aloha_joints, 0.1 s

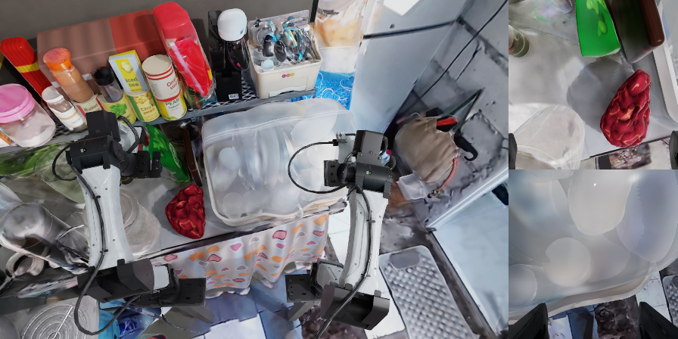R joints -15 63 76 -69 -10 -13, 259 -267 267, 58 4 -81, 3 -100 -2, 58. L joints 13 78 97 -85 7 12, 272 270 296, 43 -2 -90, -2 -100 2, 98. Camera -164 -29 980, 52 -1 -85, -3 -100 -1
[0.225, 1.354, 1.696, -1.482, 0.117, 0.203, 1.00, -0.259, 1.097, 1.325, -1.202, -0.183, -0.229, 0.59]

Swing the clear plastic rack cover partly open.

[0.225, 1.354, 1.696, -1.482, 0.117, 0.203, 1.00, -0.326, 0.868, 1.029, -0.851, -0.345, -0.254, 0.34]
